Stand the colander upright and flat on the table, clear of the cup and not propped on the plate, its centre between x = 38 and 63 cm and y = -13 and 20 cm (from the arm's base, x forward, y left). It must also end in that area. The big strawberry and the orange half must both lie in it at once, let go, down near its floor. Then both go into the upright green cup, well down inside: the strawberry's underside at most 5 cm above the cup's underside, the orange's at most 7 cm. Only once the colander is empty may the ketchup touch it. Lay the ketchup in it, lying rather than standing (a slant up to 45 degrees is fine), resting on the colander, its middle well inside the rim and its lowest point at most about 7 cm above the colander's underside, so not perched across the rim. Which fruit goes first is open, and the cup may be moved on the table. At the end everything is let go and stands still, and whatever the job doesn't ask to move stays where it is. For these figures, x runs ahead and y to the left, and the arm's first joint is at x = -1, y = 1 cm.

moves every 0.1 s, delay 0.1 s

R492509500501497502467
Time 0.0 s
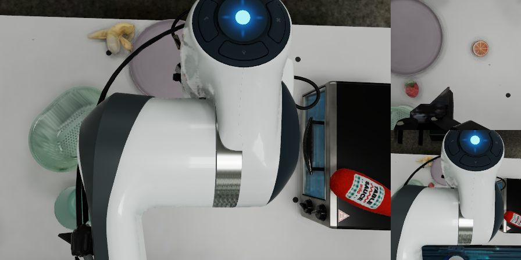C584 R508653275500600500566500425082e510576156

R485517500502495503467
R473531500504491506469
R466537499505488507480
R462544499506488509489
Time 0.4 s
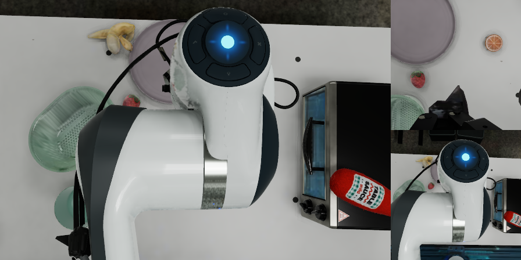C584 R499664275493600503575507434051e510576154

R461546499506487509500
R460546499506487509500
R459545500505487508500
R459545501505488508500
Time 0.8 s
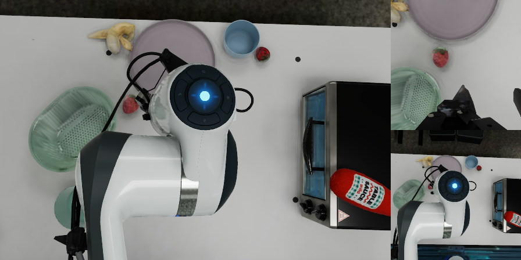C584 R482683274479598508584522451050e508576155

R461546502505489508500
R462547502505489508500
R462547502505488508500
R467543504506487509500
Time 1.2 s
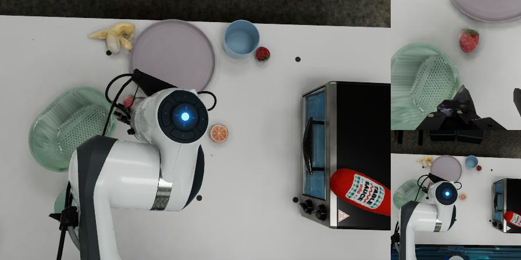C584 R465703274467594508589534468050e506578163

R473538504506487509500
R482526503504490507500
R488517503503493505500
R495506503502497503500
